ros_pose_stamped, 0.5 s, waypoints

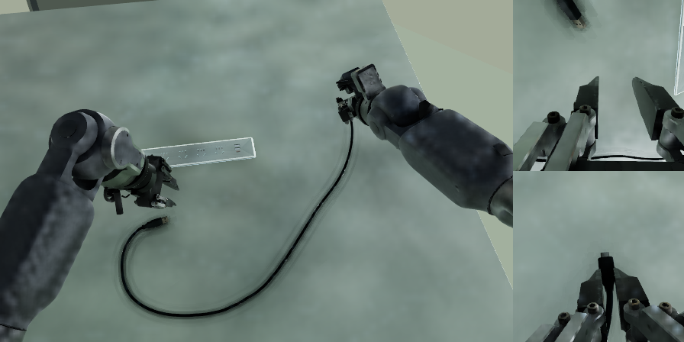R 863 -236 54, 73 6 -68, 32 -91 27, 13. L 631 160 92, 27 -29 -92, 91 -25 34, 30. Camera 94 71 898, 58 -8 -81, -13 -99 0
right_pose: {position: {x: 0.8626, y: -0.2363, z: 0.0536}, orientation: {x: 0.892, y: 0.205, z: 0.398, w: 0.057}}
right_gripper: {position: 0.0129}
left_pose: {position: {x: 0.6315, y: 0.1602, z: 0.0921}, orientation: {x: 0.791, y: 0.578, z: 0.023, w: 0.198}}
left_gripper: {position: 0.0300}

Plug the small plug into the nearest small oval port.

right_pose: {position: {x: 0.8374, y: -0.1764, z: 0.0729}, orientation: {x: 0.794, y: 0.465, z: 0.353, w: 0.169}}
right_gripper: {position: 0.0000}
left_pose: {position: {x: 0.6312, y: 0.1600, z: 0.0919}, orientation: {x: 0.792, y: 0.577, z: 0.023, w: 0.199}}
left_gripper: {position: 0.0303}
